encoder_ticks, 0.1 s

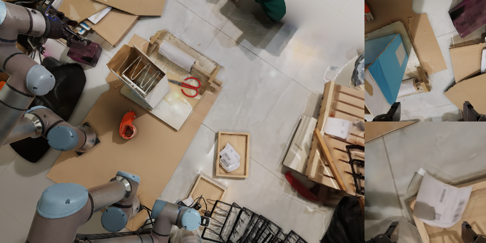R joints 40 -100 142 -136 -104 31, 266 -432 85, -15 -22 -96, 97 13 -18, 87. L joints 109 -114 107 -111 -99 17, 372 450 427, 49 1 -87, -3 100 0, 88. Camera 453 -96 1204, 5 7 -100, 82 -57 0
2505,908,3668,499,863,2405,87,3292,752,3268,786,926,2236,88

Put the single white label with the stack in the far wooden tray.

2471,902,3684,474,894,2593,88,3292,752,3268,786,926,2236,88
